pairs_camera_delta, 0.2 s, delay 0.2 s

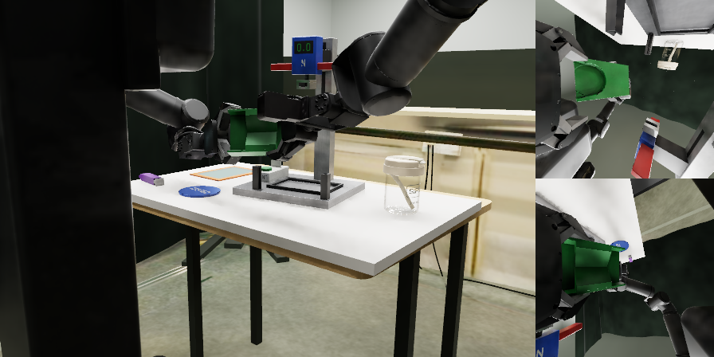R 4 -98 984, -59 12 80, 0 -99 14, 92. L -64 -110 1037, 56 -15 -82, -5 -99 15, 99. Camera 276, 0 -98 -21

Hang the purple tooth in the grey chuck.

R: position x=+6 y=+2 z=-2 rotation rx=-7.9 ry=+1.9 rz=+4.0 grip=-14 | L: position x=-25 y=-27 z=+36 rotation rx=+7.1 ry=+4.5 rz=-8.5 grip=-39
